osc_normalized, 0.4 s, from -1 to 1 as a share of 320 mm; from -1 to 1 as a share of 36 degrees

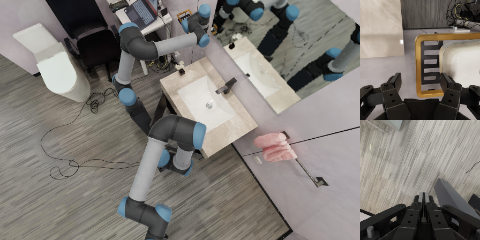R -187 -581 804, 0 0 -100, -40 92 0, 1. L 737 397 794, 20 17 -96, 1 98 18, 60. Camera 62 -388 1848, 15 25 -96, 86 -51 0

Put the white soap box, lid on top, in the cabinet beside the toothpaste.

[0.000, 0.000, 0.000, 0.000, 0.000, 0.000, 1.00, -0.001, 0.009, 0.025, -0.104, -0.003, 0.001, -0.42]
